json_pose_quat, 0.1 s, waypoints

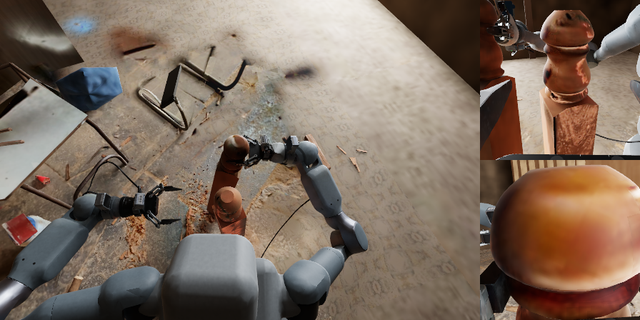R 451 -3 706, -5 99 15, 100 5 -1, 85. L 262 145 681, 7 -100 -2, -100 -7 -1, 101. Camera 17 -46 1462, 47 0 -88, 0 -100 1
{"right": {"position": [0.451, -0.003, 0.706], "rotation": [0.551, -0.452, -0.473, -0.519], "gripper": 0.085}, "left": {"position": [0.262, 0.145, 0.681], "rotation": [0.476, 0.519, -0.489, 0.515], "gripper": 0.101}}

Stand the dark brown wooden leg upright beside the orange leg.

{"right": {"position": [0.440, 0.042, 0.711], "rotation": [0.549, -0.449, -0.492, -0.506], "gripper": 0.046}, "left": {"position": [0.261, 0.145, 0.681], "rotation": [0.478, 0.517, -0.488, 0.516]}}
